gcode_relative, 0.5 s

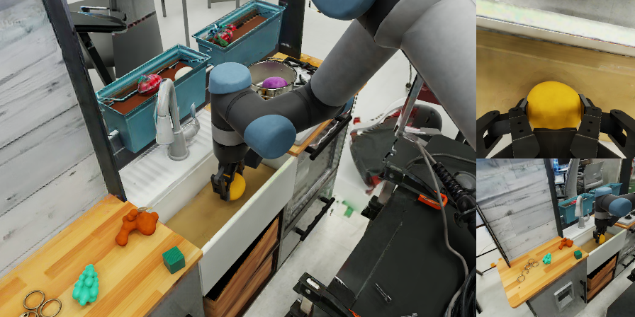R 668 -67 -56, 0 0 -100, -24 97 0, 54. Camera 241 406 660, 46 -54 -70, -76 -65 0

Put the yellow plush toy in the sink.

G91 G1 X-0.1 Y0.0 Z-5.4 A0.0 B0.0 C0.1 S81.9
